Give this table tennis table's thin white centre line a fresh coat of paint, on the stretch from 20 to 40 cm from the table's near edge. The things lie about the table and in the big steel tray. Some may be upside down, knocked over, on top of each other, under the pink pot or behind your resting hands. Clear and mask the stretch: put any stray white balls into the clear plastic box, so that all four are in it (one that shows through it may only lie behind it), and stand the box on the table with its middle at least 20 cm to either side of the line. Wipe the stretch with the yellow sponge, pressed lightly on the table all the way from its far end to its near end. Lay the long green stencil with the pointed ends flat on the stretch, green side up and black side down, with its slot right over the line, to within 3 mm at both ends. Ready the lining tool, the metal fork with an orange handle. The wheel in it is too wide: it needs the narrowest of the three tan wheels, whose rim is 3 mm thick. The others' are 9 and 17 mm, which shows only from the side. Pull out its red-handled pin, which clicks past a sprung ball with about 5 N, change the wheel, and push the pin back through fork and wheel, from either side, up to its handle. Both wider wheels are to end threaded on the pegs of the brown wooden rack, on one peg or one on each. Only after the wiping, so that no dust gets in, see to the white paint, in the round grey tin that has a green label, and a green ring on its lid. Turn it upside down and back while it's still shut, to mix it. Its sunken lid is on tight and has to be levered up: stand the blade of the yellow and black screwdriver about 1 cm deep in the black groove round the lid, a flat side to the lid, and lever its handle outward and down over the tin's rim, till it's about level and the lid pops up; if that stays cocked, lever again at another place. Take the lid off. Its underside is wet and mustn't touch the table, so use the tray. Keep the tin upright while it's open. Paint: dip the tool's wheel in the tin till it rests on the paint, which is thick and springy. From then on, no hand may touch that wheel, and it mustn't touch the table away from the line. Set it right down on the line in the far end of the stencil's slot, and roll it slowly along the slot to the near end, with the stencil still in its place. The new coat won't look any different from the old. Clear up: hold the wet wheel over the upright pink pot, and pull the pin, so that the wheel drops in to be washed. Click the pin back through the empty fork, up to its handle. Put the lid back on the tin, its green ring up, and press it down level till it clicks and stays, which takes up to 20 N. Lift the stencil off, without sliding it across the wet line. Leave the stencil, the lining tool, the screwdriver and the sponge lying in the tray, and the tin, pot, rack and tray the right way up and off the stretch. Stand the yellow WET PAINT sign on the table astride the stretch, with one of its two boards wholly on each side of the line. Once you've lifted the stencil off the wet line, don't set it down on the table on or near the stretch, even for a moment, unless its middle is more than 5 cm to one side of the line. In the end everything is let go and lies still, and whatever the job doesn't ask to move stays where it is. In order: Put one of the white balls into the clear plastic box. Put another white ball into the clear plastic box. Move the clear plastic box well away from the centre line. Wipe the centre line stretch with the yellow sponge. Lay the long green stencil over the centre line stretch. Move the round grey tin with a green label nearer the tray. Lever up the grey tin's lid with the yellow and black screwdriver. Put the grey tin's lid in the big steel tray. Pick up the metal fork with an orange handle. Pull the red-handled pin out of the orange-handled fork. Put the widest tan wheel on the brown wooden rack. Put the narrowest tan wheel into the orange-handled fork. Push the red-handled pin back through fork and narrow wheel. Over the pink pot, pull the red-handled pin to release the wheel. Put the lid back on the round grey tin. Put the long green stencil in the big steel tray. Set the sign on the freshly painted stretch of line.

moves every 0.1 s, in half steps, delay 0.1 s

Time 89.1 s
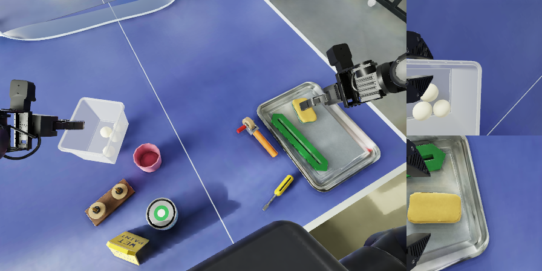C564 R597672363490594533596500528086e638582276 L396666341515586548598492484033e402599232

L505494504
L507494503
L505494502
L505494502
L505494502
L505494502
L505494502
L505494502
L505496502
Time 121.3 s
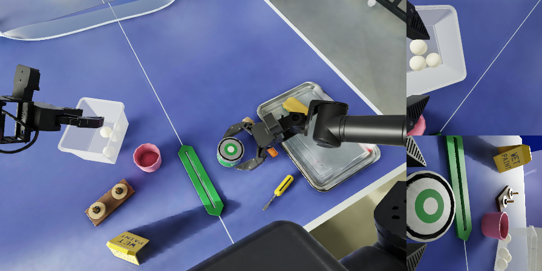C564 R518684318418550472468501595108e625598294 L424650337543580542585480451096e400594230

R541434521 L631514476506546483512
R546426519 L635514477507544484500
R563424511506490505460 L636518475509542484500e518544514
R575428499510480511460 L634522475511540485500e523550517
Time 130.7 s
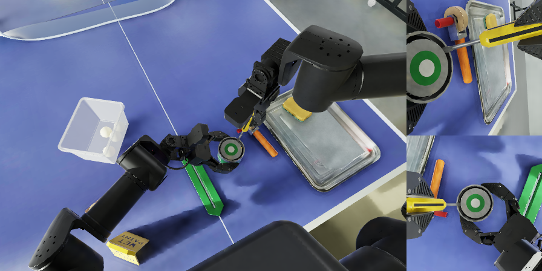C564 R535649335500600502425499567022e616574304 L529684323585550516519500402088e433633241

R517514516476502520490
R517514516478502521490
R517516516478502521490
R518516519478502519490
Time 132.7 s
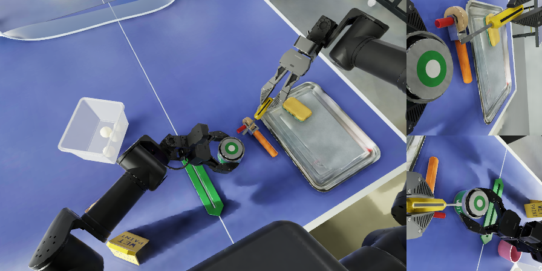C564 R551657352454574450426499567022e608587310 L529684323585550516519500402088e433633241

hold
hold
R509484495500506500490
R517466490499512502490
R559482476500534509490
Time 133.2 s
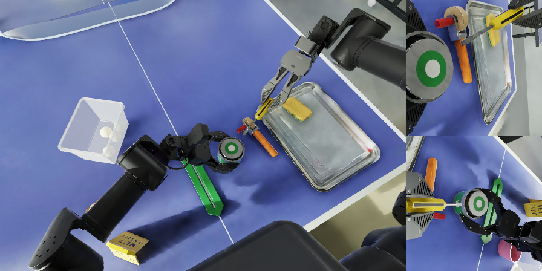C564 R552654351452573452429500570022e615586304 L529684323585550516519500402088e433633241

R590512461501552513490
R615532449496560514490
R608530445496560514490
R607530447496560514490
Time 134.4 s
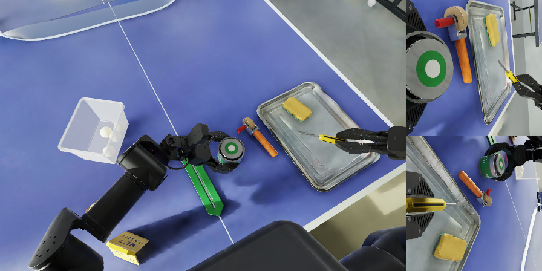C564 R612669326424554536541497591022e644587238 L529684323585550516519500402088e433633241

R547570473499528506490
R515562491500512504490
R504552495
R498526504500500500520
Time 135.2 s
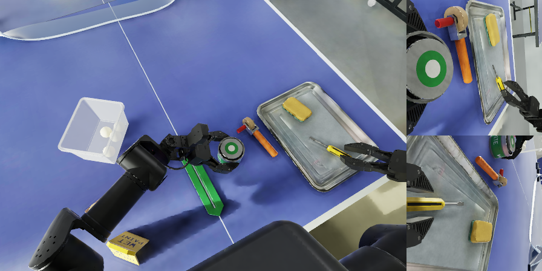C564 R621683322429551549556500583040e642597231 L529684323585550516519500402088e433633241

hold
hold
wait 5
R511476494 L499502497500500500520
R521452487 L499502497500500500520
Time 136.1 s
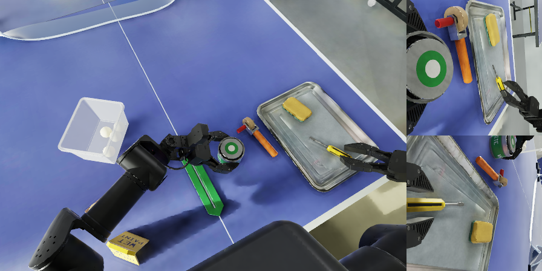C564 R620682321429551548556500583040e642594231 L529684323585550516519500402090e433633241

R503438484501490492540 L498496499500500500517
R473434481500480485540 L497488503501500498509
R425452491502470477540 L478464501
R396478497502462470524 L461440498
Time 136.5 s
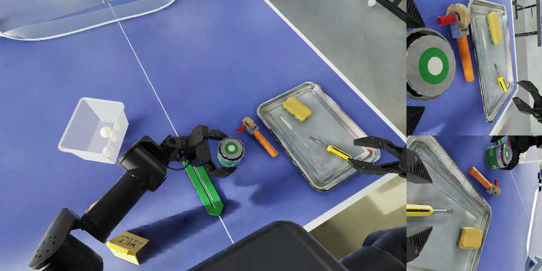C564 R616671319429557541546494588079e643583230 L528684321585551515518499402108e431632240

R374486498500456470513 L448420499
R374486503500456470505 L446414493
R373484500503456469500 L427420483503500497460
R372484502503456469500 L412428472502502495460
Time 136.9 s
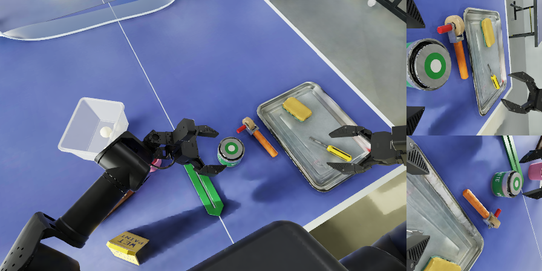C564 R591669319435573521516486598092e644572238 L516670318585550516518499402104e420627235

R372484502502456470500 L399444461503502493460
R369484503504456471500 L394448457504502491460
R370486501504456471500e493494604 L391454454504504491463
R368484500502456470500e486510623 L391454454504504491473e458490428
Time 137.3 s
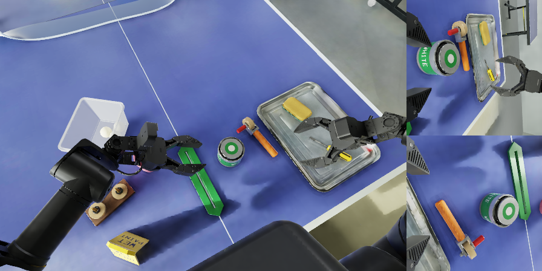C564 R570668320447585507488484598092e643569250 L497662310587546514516499401057e409623224

R369488498503454469500 L391454454504502491485e464492429
R366484501504454471500 L391454455504502491495
R364482500503456473500 L389454455504502491500
R363482502503456473500 L388456456503502493500
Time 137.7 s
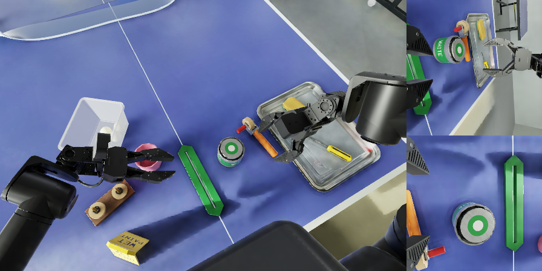C564 R544666320472596494453492588092e633579282 L473653298591540511513499401037e401619210

R368482502504458476500 L387460454503502493500
R371484504504460477500 L387458454503502493500
R422490502501478487500 L386460456503500493500
R468498499499494497500 L386458456503500493500e492490468
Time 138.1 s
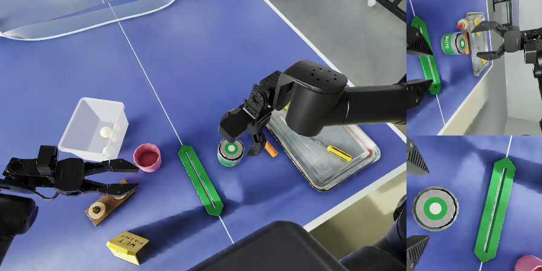C564 R522663320489599491432499573092e615592305 L451645288593535509510499400037e396615201

L392460458503502493500e495492476
L398460463503500493500
L438476481
L477488498
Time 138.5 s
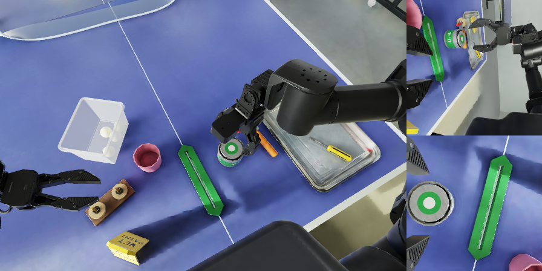C564 R522663321489599491432499573092e612594307 L432640280595532508509498400037e395613197

L499492502
L499492502
L499494502
L500494500
L500494500
hold
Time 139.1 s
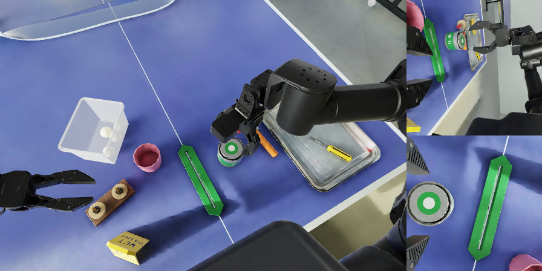C564 R522664321489599491432500573092e611594307 L433639280595531508509499400037e395613197

hold
hold
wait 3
R503524499
R506548496
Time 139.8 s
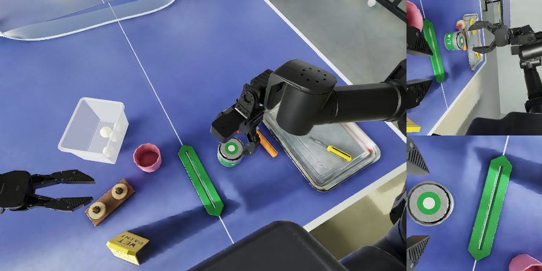C564 R521665321489599491432499574092e611594307 L432639280595531508509499400037e395612197

R509560495
R508558497
R504534500500500500465
R502512496500498500465
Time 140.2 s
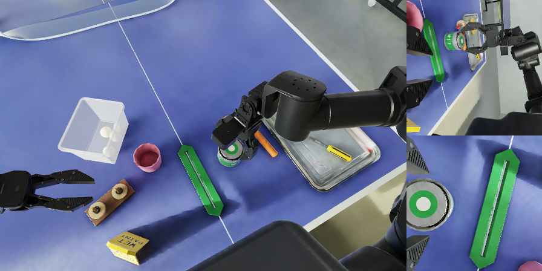C564 R523675320489599490432500574086e612596306 L432639280595531508509499400037e395612197

R500500500500500500472
R500500500500500500487
R500500500500500500487
R500500500500500500487
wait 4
R500472500
R500444500
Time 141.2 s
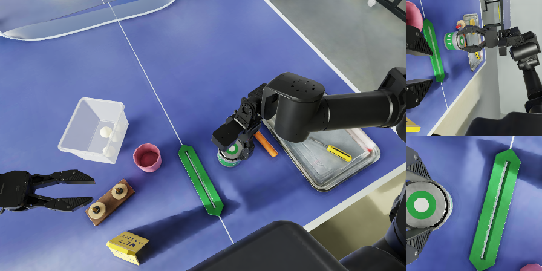C564 R523674319490599489432501573071e613595305 L432639280595531508509499400037e395612197

R537442501504518502490
R579460500504538502490
R614490494502552501490
R625510490502558501490
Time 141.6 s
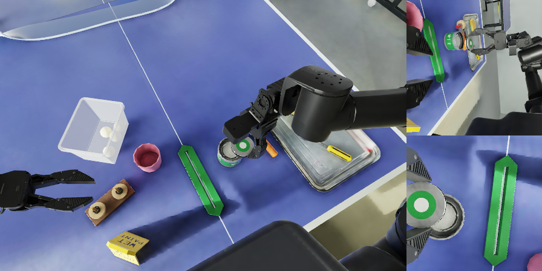C564 R535666319486599493451499587071e622588297 L432639280595531508509499400037e395612197

R635518488501560498490
R634516490501558498490
R635516492501558498490
R634518490501560498490
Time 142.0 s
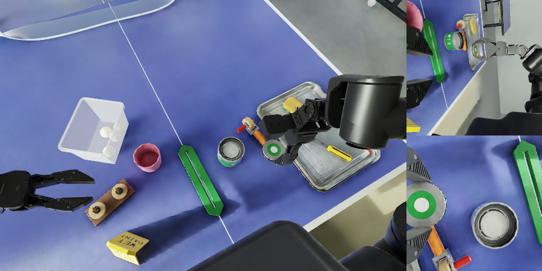C564 R562670317485599499491500600071e636575278 L432639280595531508509499400037e395612197

R634518490501560498490e530432393
R634518490500560500490e520436397
R640522486499562497490
R638522485499562497490
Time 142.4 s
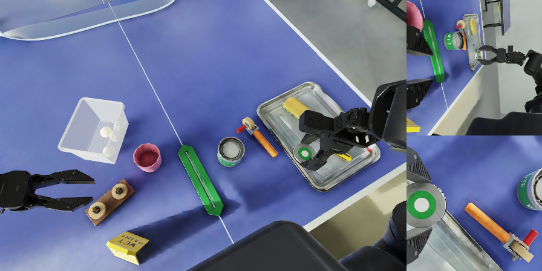C564 R588674314486599506533499594071e642565260 L432639280595531508509499400037e395612197

R596540490500544500490
R563562495500528500490
R525562494497512501490
R508550497
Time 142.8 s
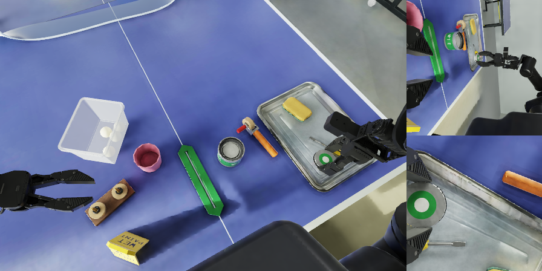C564 R602684313488599508553500585071e643564252 L432639280595531508509499400037e395612197

R497526501500500500517
R501510498500500500517
R500502500502500501514
R502500501502500501507
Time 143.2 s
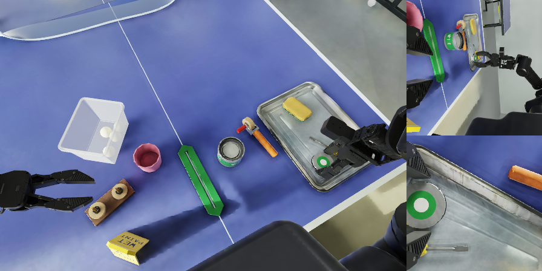C564 R602687313487599508553500585084e643566255 L432639280595531508509499400037e395612197

hold
hold
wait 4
R501476498
R501450498
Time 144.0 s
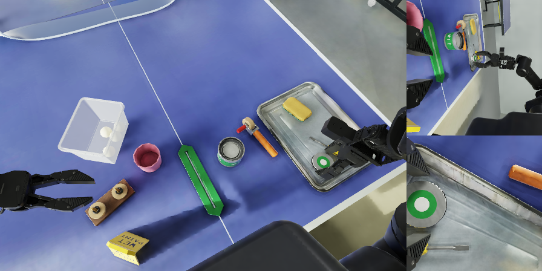C564 R602686312487599508553500585088e643565252 L432639280595531508509499400037e395612197

R486430511505504502466
R469424521508506506466
R431450541516512514473
R405478556521516521490
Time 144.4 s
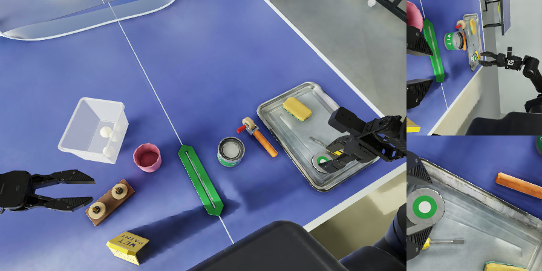C564 R597674316484598514559498581057e643564249 L432639280595531508509499400037e395612197

R388494555521516522500
R389498551521518522500
R386498550520518524500
R389498547518518523500e494528557
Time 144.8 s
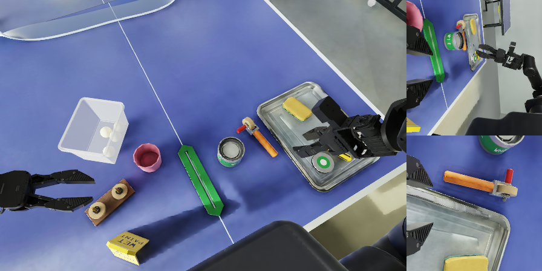C564 R578673327474591531568495573055e644571254 L432639280595531508509499400037e395612197

R389498547518518523500e489526568
R391502543516516523500
R401506535515514520500
R411504532514514517500
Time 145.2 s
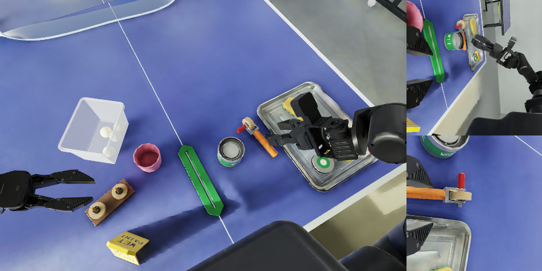C564 R556672338465581548578497562055e642577266 L432639280595531508509499400037e395612197

R451504516507508510500
R482504501
hold
hold
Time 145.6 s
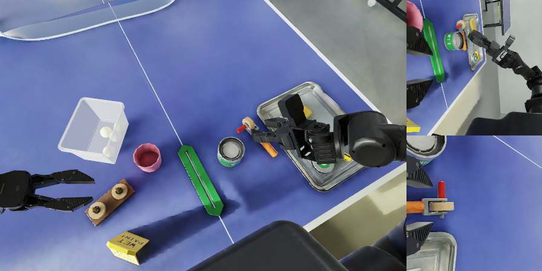C564 R548672340463576553581500558055e639581275 L432639280595531508509499400037e395612197

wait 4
R498518505
R498538510
R497556507498498499500
R497562507
R496556505
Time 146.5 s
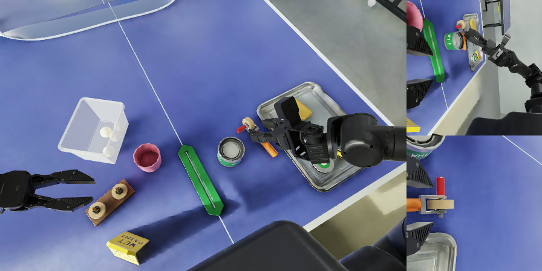C564 R547680344462576553581499559055e637584279 L432639280595531508509499400037e395612197

R496548505
R497528501498498499460
R501512498498500499460
R502504496500500500460
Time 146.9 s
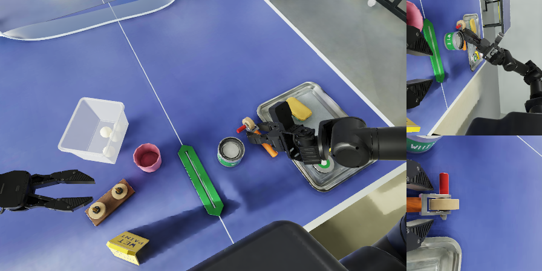C564 R546686345462576553581499559033e635586283 L432639280595531508509499400037e395612197

R502504496500500500468
R500504496498500499468
R500504496498500499468
R500504496
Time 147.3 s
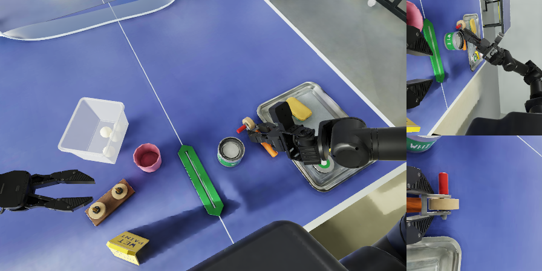C564 R546686345462576553581499559033e635586283 L432639280595531508509499400037e395612197

R502502496
R502502496
R500502496
R500502496
R502504496
R502504496
R502502496
R502502496
R500502496
R500502496
R502504496
R502504496
R502502496
R502502496
R500502496
R500502496
R502504496
R502504496
R502502496
R502502496
R500502496
R500502496
R502504496
R502504496
R502474496 L530502507501502498500
R502446496 L560504514502502496500
R472418490489494510490 L596508516501506494500
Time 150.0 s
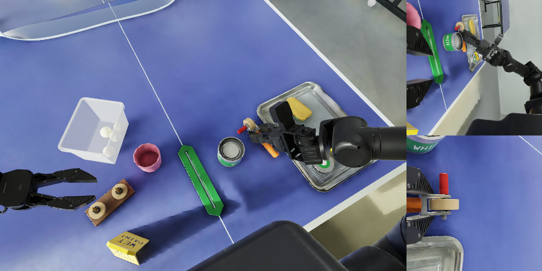C564 R547682343463577552581499559033e636585281 L438639282595530509509501400037e395613197

R444410479478488521490 L611510517501506494500
R421418471467484529490 L603508515501506494500
R410434466461482533490 L585506512500506496500
R408444465458480534490 L548504506
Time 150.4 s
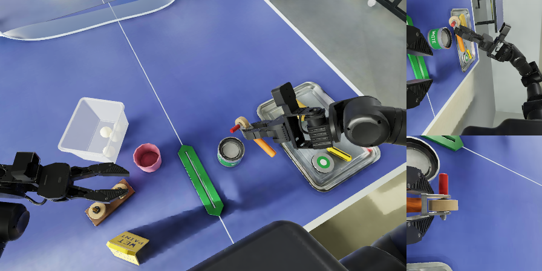C564 R532669335444578526571530563033e636583281 L457640286596526506506501400037e397616199

R407446463457480533490 L518504499
R408448461457480533490
R407450458457478533490
R409458453456478531490
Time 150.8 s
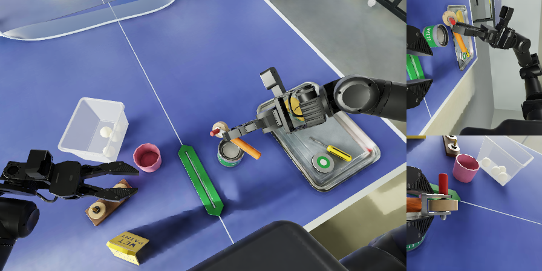C564 R514659325425565492550565557033e629585291 L459640286596526505505501400037e397617200

R407462448454476530490
R410470438453472527490
R413480430454472525490
R416494419453468523490e401566561
